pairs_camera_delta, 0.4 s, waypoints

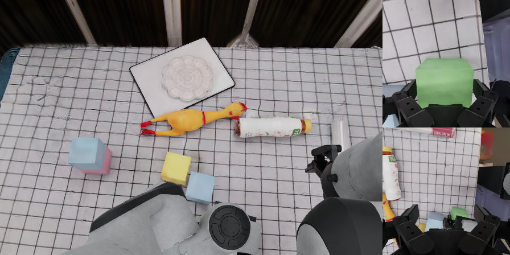R 229 125 524, -1 36 93, 1 93 -36, 85. L 55 279 759, -2 37 93, -23 90 -36, 85. Camera 857, 1 -36 -93

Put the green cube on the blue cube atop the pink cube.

L: position x=+2 y=-1 z=+0 rotation rx=+0.1 ry=+0.2 rz=-0.1 grip=-40
